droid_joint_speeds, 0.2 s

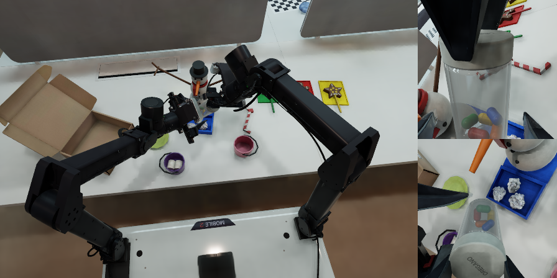R joints 30 98 99 -57 -16 23, 359 -50 226, 31 51 -81, 26 -86 -44, 43. L joints -31 92 55 17 26 44, 374 -1 178, 49 -81 -33, -81 -29 -51, 70. Camera -101 5 824, 49 -3 -87, -11 -99 -2

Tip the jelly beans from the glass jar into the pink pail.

[0.00, 0.00, 0.00, 0.00, 0.00, 0.00, 1.00, -0.03, 0.07, 0.04, 0.03, -0.03, -0.01, 0.20]
